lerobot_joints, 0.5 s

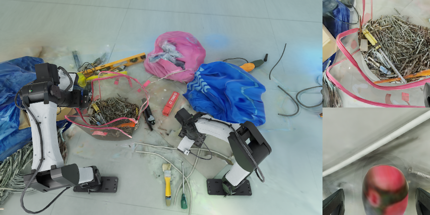R joints 40 96 55 -47 8 -109, 228 -149 21, 11 -8 -99, 52 86 -2, 76. L joints 14 76 98 -83 7 12, 275 358 307, 49 0 -87, 0 -100 1, 98. Camera -151 0 956, 52 1 -85, 2 -100 0
{"right_j1.pos": 39.6, "right_j2.pos": 96.3, "right_j3.pos": 54.7, "right_j4.pos": -46.9, "right_j5.pos": 7.7, "right_j6.pos": -109.4, "right_grip.pos": 77, "left_j1.pos": 13.8, "left_j2.pos": 76.2, "left_j3.pos": 97.7, "left_j4.pos": -82.8, "left_j5.pos": 6.8, "left_j6.pos": 11.8, "left_grip.pos": 100}

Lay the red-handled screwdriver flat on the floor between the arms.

{"right_j1.pos": 39.5, "right_j2.pos": 96.3, "right_j3.pos": 54.5, "right_j4.pos": -46.8, "right_j5.pos": 7.7, "right_j6.pos": -109.4, "right_grip.pos": 13, "left_j1.pos": 13.8, "left_j2.pos": 76.2, "left_j3.pos": 97.7, "left_j4.pos": -82.8, "left_j5.pos": 6.8, "left_j6.pos": 11.8, "left_grip.pos": 100}
